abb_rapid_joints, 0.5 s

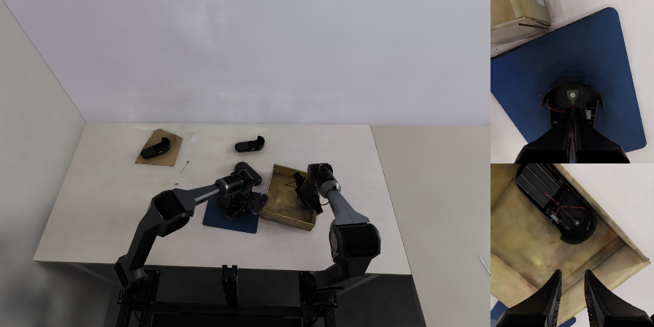R joints 6 90 -57 1 58 68, 285 -261 120, 9 3 -100, -88 -46 -9, 22. L joints -51 123 -96 4 67 66, 280 -24 56, 2 6 -100, -87 49 1, 0. Camera -166 -36 1053, 54 -1 -84, 2 -100 2
T_ROB_R: MoveAbsJ [6.0,90.1,-57.3,1.3,57.9,67.7], vmax, fine, tool0;
T_ROB_R: g_MoveTo 21.7;
T_ROB_L: MoveAbsJ [-50.7,123.3,-95.7,3.7,67.0,66.4], vmax, fine, tool0;
T_ROB_L: g_MoveTo 0.4;

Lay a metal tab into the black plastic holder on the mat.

T_ROB_R: g_MoveTo 22.4;
T_ROB_L: MoveAbsJ [-50.6,124.5,-94.6,3.9,64.8,66.7], vmax, fine, tool0;
T_ROB_L: g_MoveTo 0.0;
